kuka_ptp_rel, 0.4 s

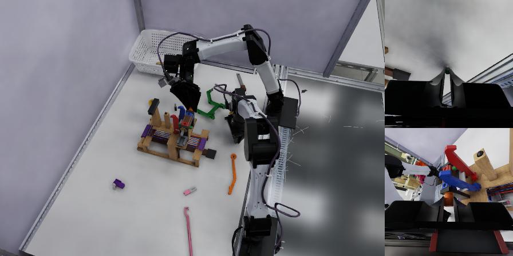R joints 16 118 102 -66 -75 -34, 329 -44 203, -23 94 -24, 70 -2 -71, 20. L joints -70 123 92 -52 -2 -11, 135 -75 19, 8 -12 -99, -85 -52 -1, 11. Camera 126 621 1074, 16 -55 -82, -96 -28 -1

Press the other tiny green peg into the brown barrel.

R: GRIP(0.0)
L: PTP_REL {A1 2.31, A2 -6.08, A3 0.17, A4 -9.09, A5 -0.54, A6 -9.89}
L: GRIP(0.0)
